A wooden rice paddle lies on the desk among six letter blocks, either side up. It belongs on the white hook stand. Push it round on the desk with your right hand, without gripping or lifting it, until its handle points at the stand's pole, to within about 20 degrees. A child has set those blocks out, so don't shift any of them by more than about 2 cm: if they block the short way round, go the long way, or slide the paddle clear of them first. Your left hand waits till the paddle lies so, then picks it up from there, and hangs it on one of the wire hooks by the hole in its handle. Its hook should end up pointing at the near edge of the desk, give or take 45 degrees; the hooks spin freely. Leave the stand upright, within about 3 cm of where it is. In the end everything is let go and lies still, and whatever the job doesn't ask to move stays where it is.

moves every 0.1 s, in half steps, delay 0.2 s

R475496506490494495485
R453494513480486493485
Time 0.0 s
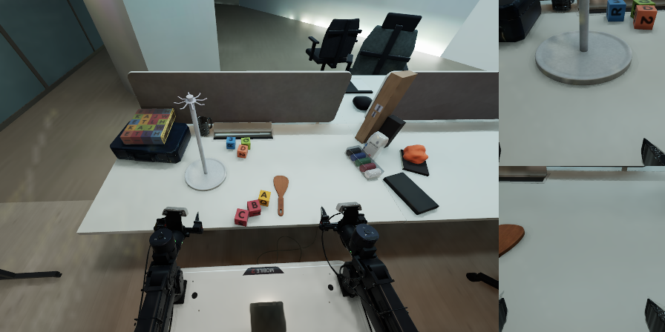C550 R585671346490524597599500510088 L442674338502527596600502497088

R438482519477484490475
R432478521477484490482
R455484515484490495491
R457492515482490495483
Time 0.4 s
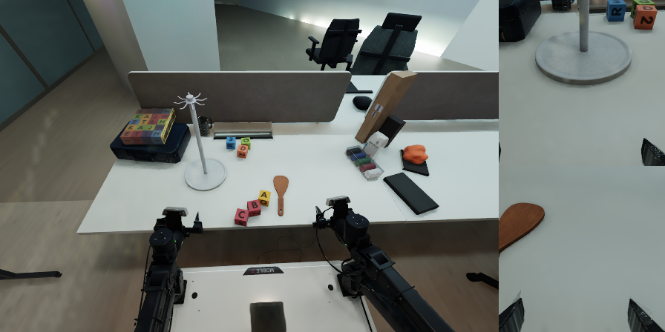C550 R576672348483540590598495521062 L442674338502527596600502497088

R443498516475484490484
R453496511482488493491
R451500508480488493485
R441504512473484490487
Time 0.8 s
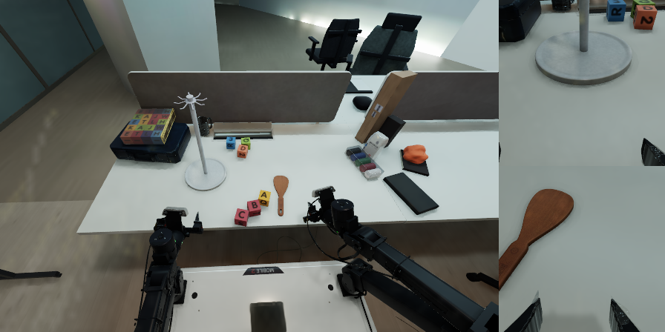C550 R565670351477554581594492532042 L442674338502527596600502497088

R455500511480488495493
R451504506478486494488
R437510509473482490489
R451506506480486495494
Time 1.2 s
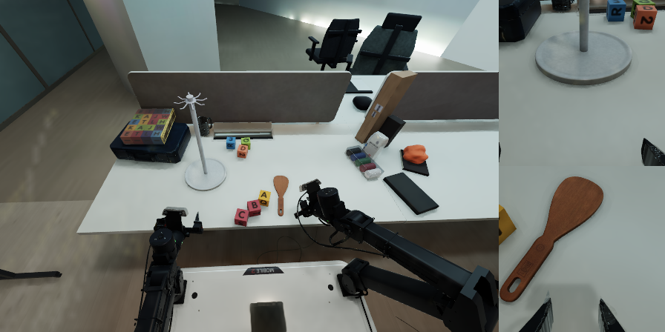C550 R556671353475567570591491541024 L442674338502527596600502497088

R454510505479486492491
R443512508473484488491
R452510504479486492495
R460512501482486493500
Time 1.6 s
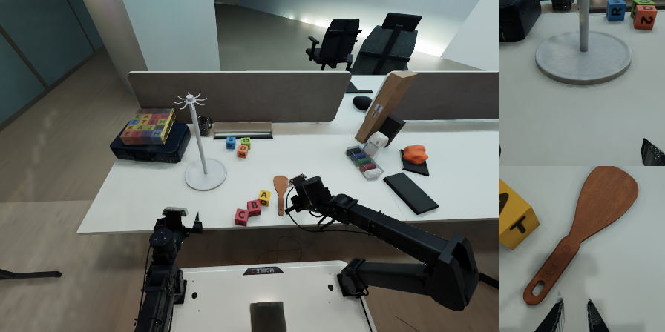C550 R545673356473579555586493551011 L442674338502527596600502497088

R462512503482486493500
R460510501482486495500
R468510500484490495500
R480506497488492495500
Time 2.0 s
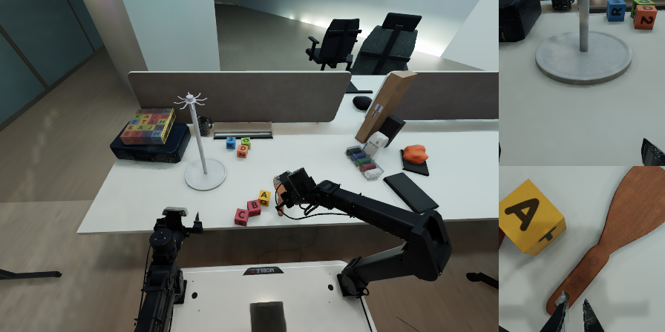C550 R537676358473586544581496558010 L442674338502527596600502497088

R484504497490494497490
R484504497492494497490
R482504497492494497500
R484504497492494497500
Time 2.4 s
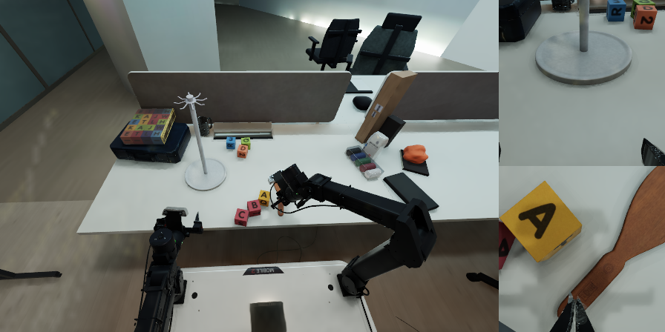C550 R534677358474589538579497561000 L442674338502527596600502497088

R484502499492494497500
R484502497492494497500
R488502495494494500500
R494500494
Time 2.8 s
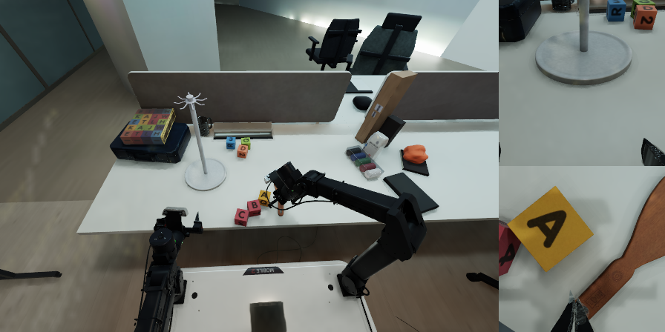C550 R531678359475591534577498563000 L442674338502527596600502497088

R496498496
R498498496
R498498496
R498498496
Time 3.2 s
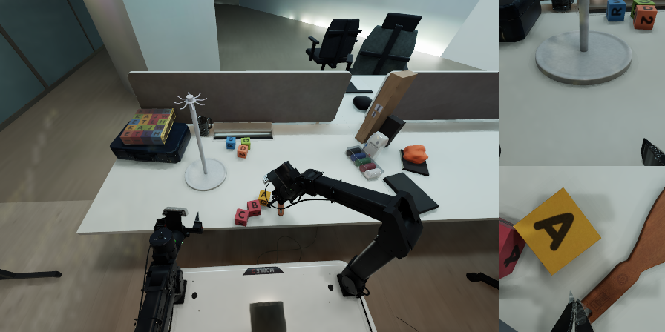C550 R531678359474591532577499564000 L442674338502527596600502497088

R498498496
R498498496
R498498496
hold
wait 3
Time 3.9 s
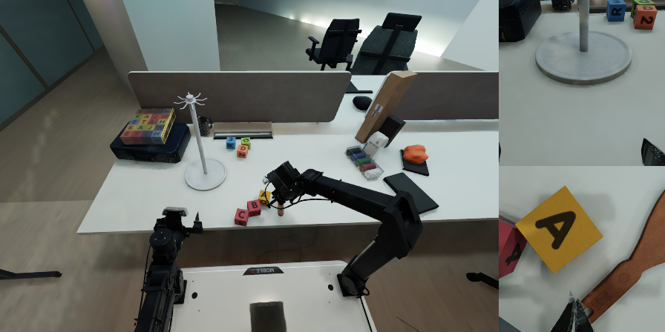C550 R530678358474591532576499565000 L442674338502527596600502497088

R496528500
R494558500
R496556500
R494550504
R492550505
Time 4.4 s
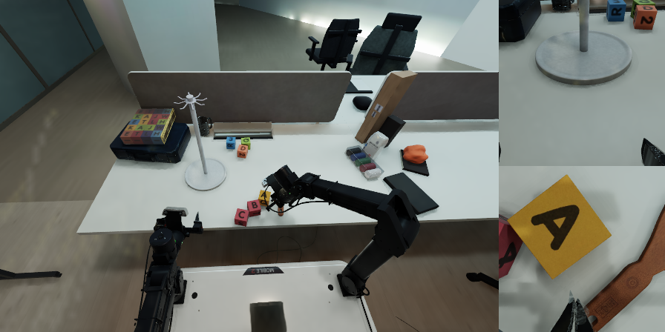C550 R530686357475592530576499565000 L442674338502527596600502497088

R496552502
R498542502
R510526501
R522516496502504500500
